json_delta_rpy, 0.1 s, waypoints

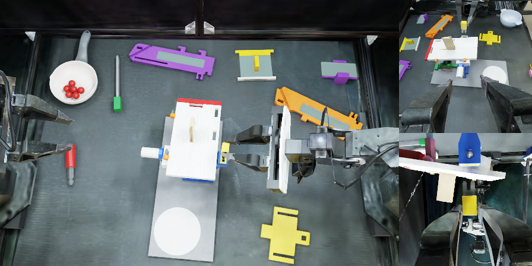R 43 -64 202, 10 90 -41, -99 10 -1, 17. L 29 203 304, 7 -87 -49, -100 -9 1, 36. Camera -173 -23 868, 35 2 -94, 2 -100 -1

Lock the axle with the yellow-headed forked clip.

{"right": {"position": {"x": -0.2, "y": 0.3, "z": -4.8}, "rotation": {"roll": -0.6, "pitch": 1.3, "yaw": 0.6}, "grip": 0.00}, "left": {"position": {"x": 0.6, "y": -0.2, "z": 0.5}, "rotation": {"roll": -0.1, "pitch": -0.1, "yaw": 0.1}, "grip": 0.60}}
